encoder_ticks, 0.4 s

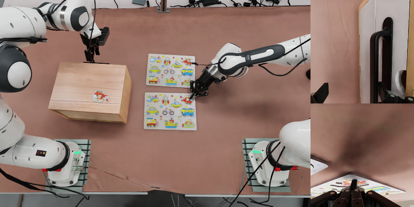R joints -33 60 57 -128 -6 142 69, 323 -153 17, -54 54 -64, -71 -70 1, 0. L joints -8 22 -6 -109 -1 110 81, 505 387 140, -36 3 -93, -93 8 36, 89. Camera -52 39 1041, 31 2 -95, 0 -100 -2
1674,2729,2699,589,1977,3665,2830,0,1961,2298,1977,811,2034,3300,2970,89

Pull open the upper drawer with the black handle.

1703,2759,2674,617,1970,3678,2823,0,1961,2308,1977,807,2034,3309,2969,88
